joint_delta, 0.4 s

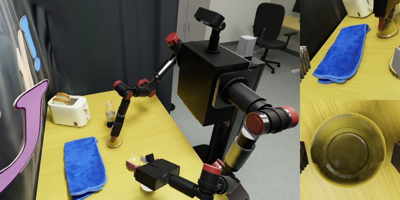R joints 144 -105 -119 -66 -1 107 50, 514 -115 57, 32 -12 -94, -34 -94 1, 70. L joints -92 -97 78 -134 -60 91 69, 461 221 214, 51 -82 -27, -83 -39 -40, 69. Torso joints 507. Base. Head 0 57. Camera 559 711 847, -25 -79 -56, -95 30 0

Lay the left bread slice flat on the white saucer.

R594480505469479608482493 L500500500500500500500501 B500500500 E500499
